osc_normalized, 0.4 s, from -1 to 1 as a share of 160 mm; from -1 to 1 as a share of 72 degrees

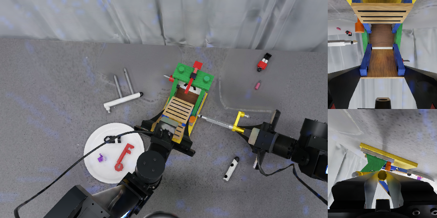R 384 -230 84, 48 72 -50, -87 35 -34, 14. L 413 -34 128, 87 -41 -26, 43 90 0, 70. Camera 235 0 768, 31 -1 -95, -2 -100 0

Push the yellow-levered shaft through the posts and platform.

[0.089, -0.037, -0.023, -0.001, -0.023, -0.027, 1.00, 0.002, 0.002, 0.004, -0.002, 0.000, 0.004, 0.30]
